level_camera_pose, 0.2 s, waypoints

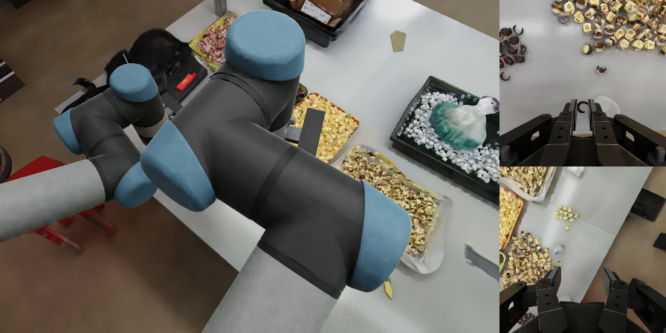R 16 502 238, 0 100 0, -28 0 -96, 50. L -212 737 403, 0 100 0, 73 0 -68, 14. Camera 822, 0 89 46, 100 0 0
R504625309500600500472500404050 L447684351500600500573500432014

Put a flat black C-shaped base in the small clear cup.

L448689345500600500573500432000
